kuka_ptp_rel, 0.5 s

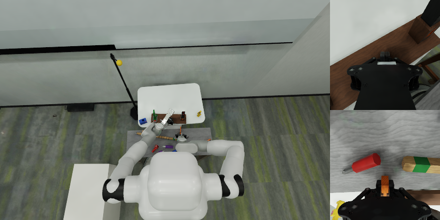R joints 43 28 -98 -93 -79 8 66, 356 -98 54, 49 -5 -87, 10 99 0, 11. L joints -27 4 53 -45 -24 16 -1, 503 -30 24, 55 -41 -73, -60 -80 0, 1. Camera 37 14 1368, 38 0 -93, -4 -100 -2

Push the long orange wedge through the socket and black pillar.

R: PTP_REL {A1 1.50, A2 -0.18, A3 1.16, A4 3.53, A5 1.49, A6 -2.13, A7 -3.02}
R: GRIP(0.0)
L: PTP_REL {A1 0.02, A2 0.06, A3 -0.02, A4 -0.10, A5 -0.04, A6 0.04, A7 0.02}
L: GRIP(2.5)
